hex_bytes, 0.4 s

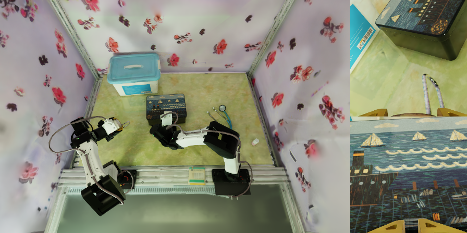R -45 842 472, -3 35 94, 100 -3 4, 6. L -291 765 394, 55 46 69, 55 43 -72, 29. Camera 950, 0 87 50, 100 0 0

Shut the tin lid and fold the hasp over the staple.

7027F2862804805808EFA800800800800800800CAD
